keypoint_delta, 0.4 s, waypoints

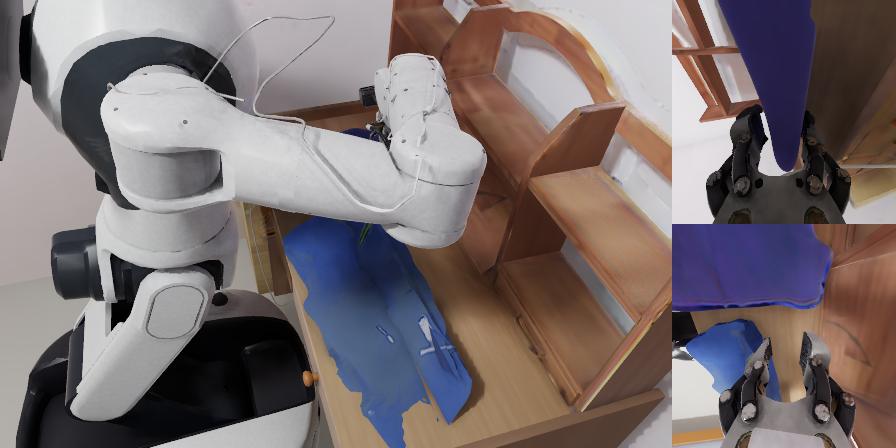R 120 664 837, 0 91 42, 97 -11 23, 40. L -125 770 964, 95 25 20, -24 97 -6, 47. Camera 833, 0 71 70, 100 0 0

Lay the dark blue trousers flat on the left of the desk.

R500500500496501498504500500 L499503501495516500504486502
